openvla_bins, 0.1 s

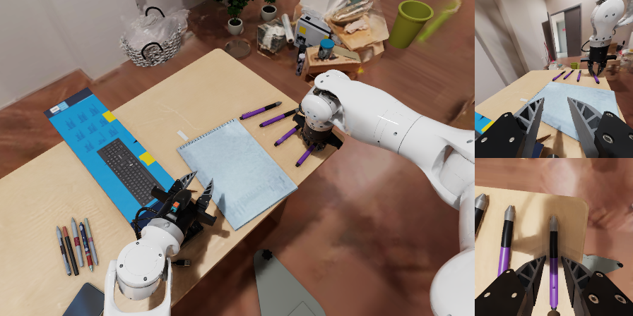R 219 -31 902, 10 40 91, 76 56 -33, 29. L -83 48 714, 36 -62 70, 89 44 -7, 37. Camera 763, 0 -53 -85

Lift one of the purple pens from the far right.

128 128 128 128 128 128 0 128 128 128 128 128 128 110
